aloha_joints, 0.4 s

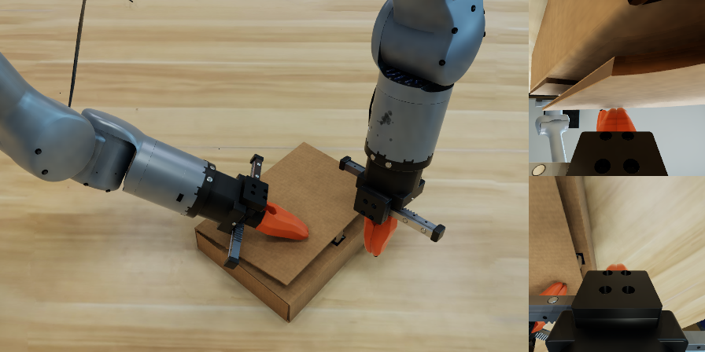R joints 45 128 -105 72 9 87, 260 -89 73, -19 5 -98, -67 -74 9, 0. L joints -33 124 -50 -27 -48 -141, 286 -4 63, -4 -88 -48, 100 -5 0, 0. Camera -62 19 521, 69 4 -72, 4 -100 -1
[-0.578, 2.160, -0.865, -0.477, -0.840, -2.460, 0.00, 0.792, 2.239, -1.836, 1.265, 0.162, 1.527, 0.00]

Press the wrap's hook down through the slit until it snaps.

[-0.579, 2.181, -0.857, -0.505, -0.839, -2.459, 0.00, 0.792, 2.239, -1.836, 1.265, 0.163, 1.527, 0.00]
